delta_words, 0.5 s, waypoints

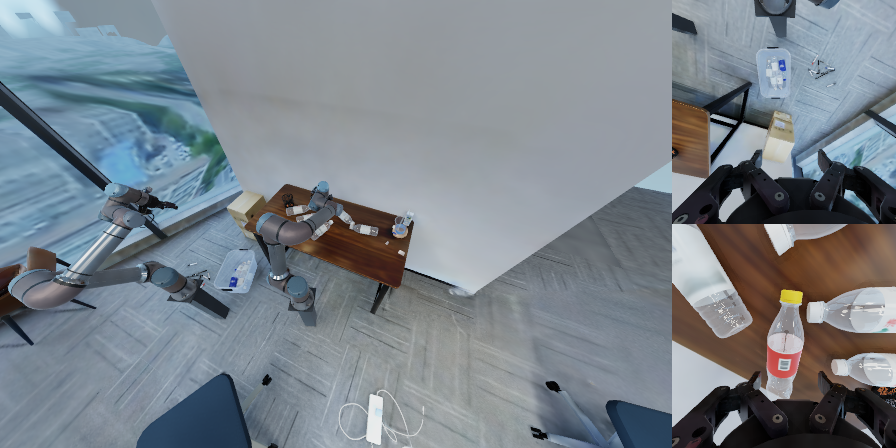R -105 1041 1117, -7 88 47, -97 6 -26, 88. L -1076 863 875, 4 88 48, -100 1 6, 87. Camera 1125, 0 76 65, 100 0 0

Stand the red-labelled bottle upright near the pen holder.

R right 15 down 56 near 13 tipaway 3 cw 5 tipleft 4 L open 1
